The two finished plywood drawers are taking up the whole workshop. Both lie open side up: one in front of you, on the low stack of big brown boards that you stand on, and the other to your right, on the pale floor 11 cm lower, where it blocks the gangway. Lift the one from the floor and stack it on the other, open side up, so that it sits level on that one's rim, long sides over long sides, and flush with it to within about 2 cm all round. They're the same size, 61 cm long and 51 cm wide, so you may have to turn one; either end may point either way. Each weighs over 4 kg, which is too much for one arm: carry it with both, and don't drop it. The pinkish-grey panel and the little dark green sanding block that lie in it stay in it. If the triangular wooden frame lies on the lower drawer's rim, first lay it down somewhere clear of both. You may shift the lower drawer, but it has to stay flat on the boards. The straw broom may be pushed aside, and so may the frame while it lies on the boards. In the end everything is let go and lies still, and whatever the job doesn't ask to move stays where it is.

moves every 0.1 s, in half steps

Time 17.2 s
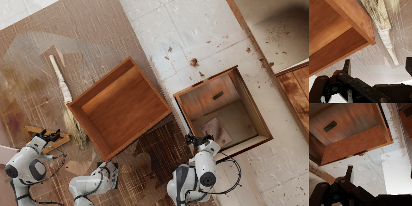C583 R535778230500586551400499500088e519736078 L311779229498587549400499497088e359731087

R478508497500502500478 L511508519500502500478
R456514495498502502478 L524514540498504500478
R436520492494508502481 L534520558496508502481
R436520492492512503491 L534520562494512504491
R434520492490516505500 L530518558492516503500
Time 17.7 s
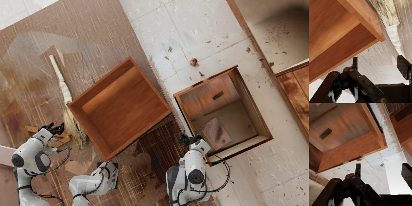C583 R523782229501588547400497507065e518736078 L318783240499589546400497505066e355725096

R434522494488520507500 L531518556490520503500
R436520494486520507500 L530518560488520505500
R434518494486520505500 L532518558488520505500
R434520494486520507500 L532518558488522505500
R434520492486520507500 L531518556490522503500
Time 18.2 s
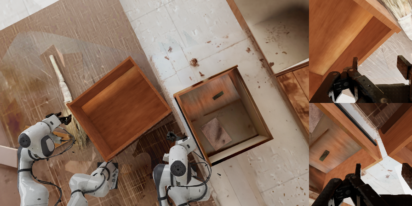C583 R506788226503593536404493526065e515731083 L327789255503593536403493524066e350716115

R436520494486520507500 L529520556488520503500
R434520494486520507500 L531522556488522503500
R434522494486520507500 L532520558488522503500
R436522494486520507500 L532520558490520503500
R436522494486522505500 L531522556488520505500
